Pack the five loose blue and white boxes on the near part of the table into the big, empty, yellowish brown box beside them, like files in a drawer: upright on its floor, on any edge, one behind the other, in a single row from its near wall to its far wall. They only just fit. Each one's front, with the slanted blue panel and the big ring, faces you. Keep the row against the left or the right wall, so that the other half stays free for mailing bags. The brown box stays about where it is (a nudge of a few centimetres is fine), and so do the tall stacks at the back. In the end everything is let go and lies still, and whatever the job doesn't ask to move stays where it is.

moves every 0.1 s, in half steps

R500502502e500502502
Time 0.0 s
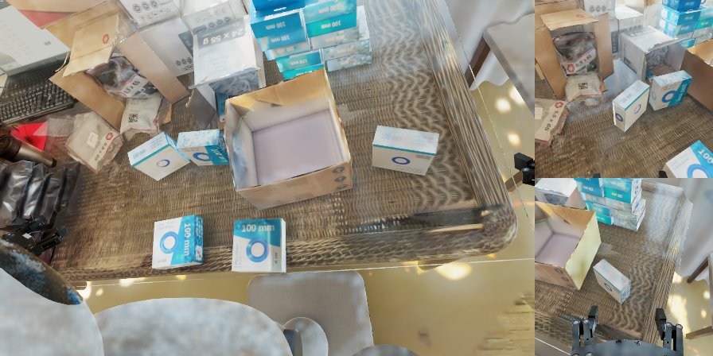C563 R556597287471560575593500537070e557600174 L340624283531558576593500463069e349591159

R498504504500498502500e502506504
R493508509501496506500e505512510
R489512515501496510500e507520515
R486516521503494512500e508526521
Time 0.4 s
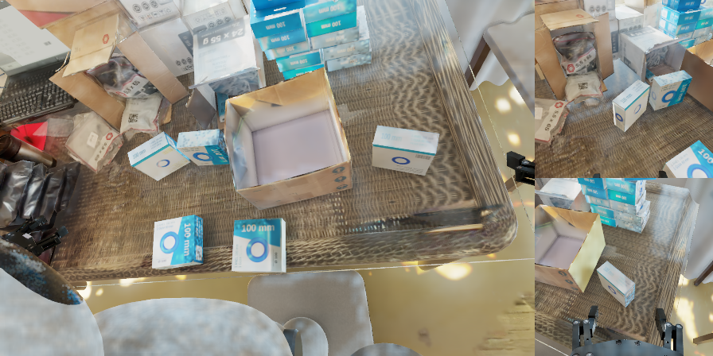C563 R555599289466558574592504539070e558602176 L340624283531558576593500463069e349591159

R482518525503492514500e510530527
R475520530503490514500e511532533
R467522535503488516500e515534539
R463524539501486516500e514536545
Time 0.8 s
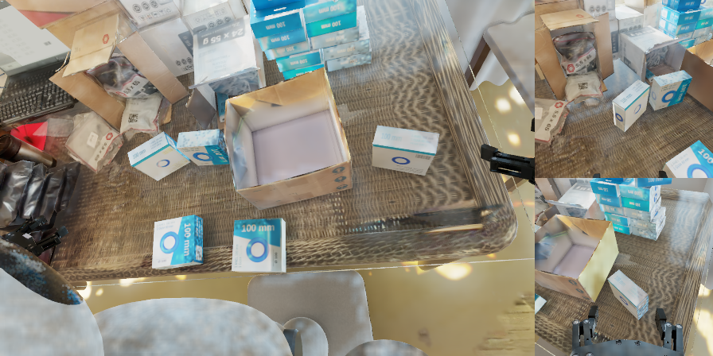C563 R549604295455553572588514545070e560609182 L340624283531558576593500463069e349591159

R458524543501484516500e516536552
R448522546501482516500e515534558
R442522547501480516500e515532561
R438520549499478512500e516528566
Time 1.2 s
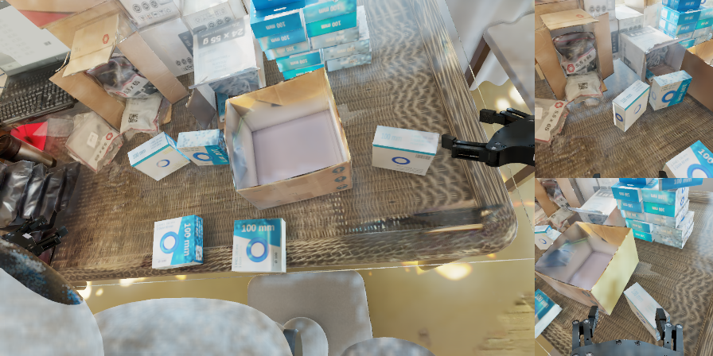C563 R539609303441548565580524555070e563615193 L340624283531558576593500463069e349591159

R436520549499478510500e516522570
R430518546497476508500e516516572
R430518544496476504500e514510573
R430516540496476500500e514504573
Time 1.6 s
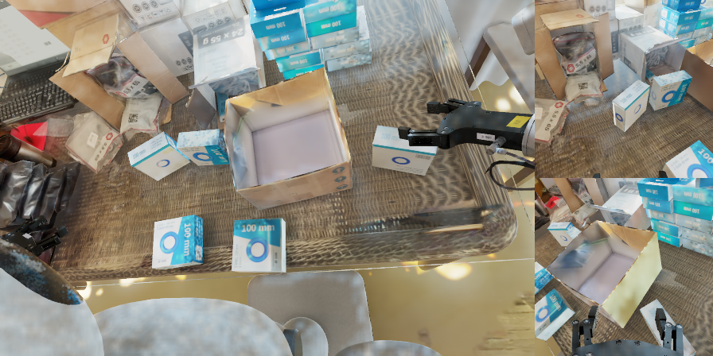C563 R526615312429547552569529567070e566618207 L340624283531558576593500463069e349591159

R433516536496478498500e514496569
R439518533494478496500e512490567
R445522531495480492500e512484567
R453522528495482488500e511478561
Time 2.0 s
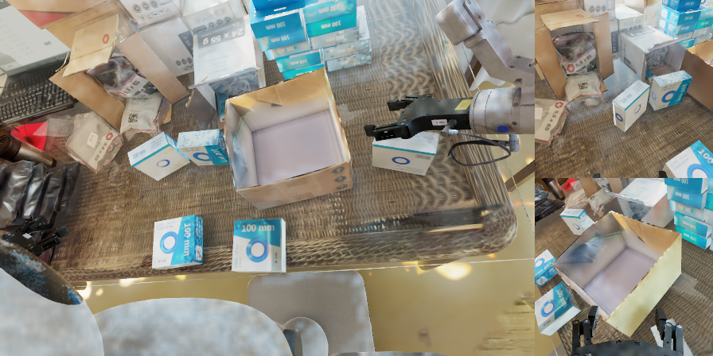C563 R514620318425553539560530574070e568616220 L340624283531558576593500463069e349591159

R462522525493484485500e511472557
R472522522493486483500e512468551
R484524519494490481500e510466545
R494526518494492481500e509464537
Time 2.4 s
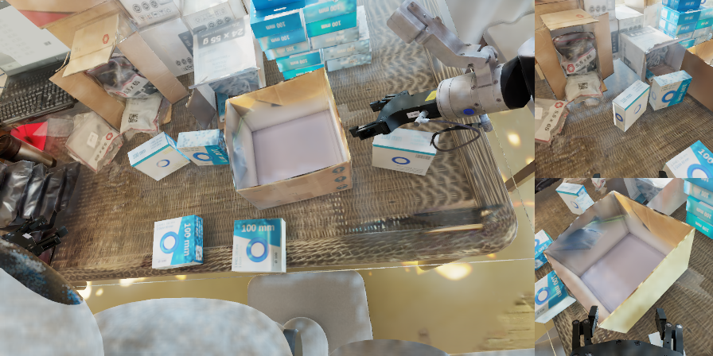C563 R509626322428563529556528578070e570610230 L340624283531558576593500463069e349591159

R505526516494494481500e509464533
R513524515494496479500e508464527
R521522512494498479500e508464523
R527520510496500482500e507464515
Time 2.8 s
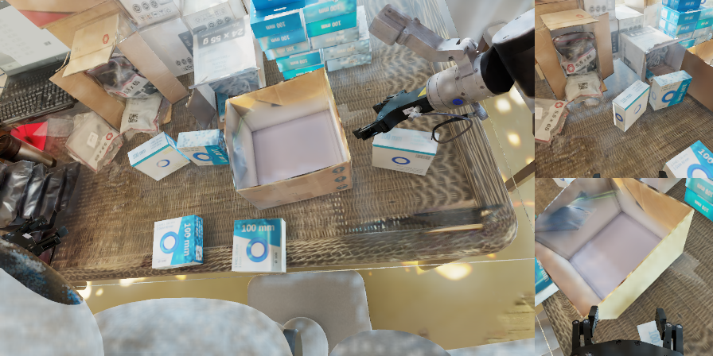C563 R511632324437574524558524578070e572603235 L340624283531558576593500463069e349591159

R531520509495502484500e507468511
R533518509495502486500e505470508
R534516507495502486500e505474506
R534512505497504488500e504478504
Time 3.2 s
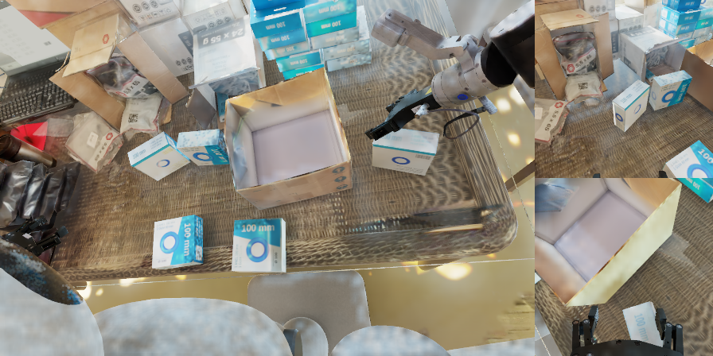C563 R518637326445581522561521576070e573598236 L340624283531558576593500463069e349591159

R528508504497504490500e504482500
R526508502497504492500e502484500
R518504502499502494500e502488500
R512502501e502492500
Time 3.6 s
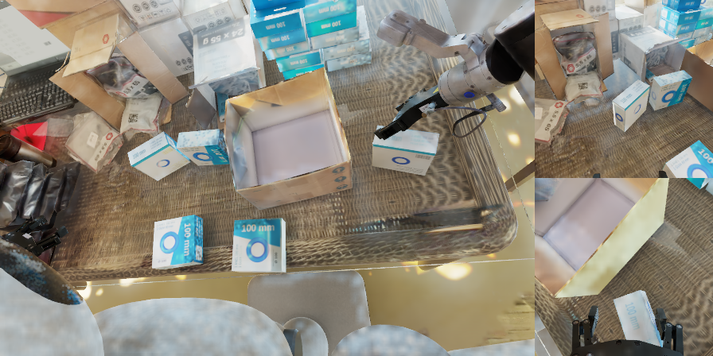C563 R522638326450584521564519575070e573595236 L340624283531558576593500463069e349591159

R506500501e500498500
hold
hold
hold
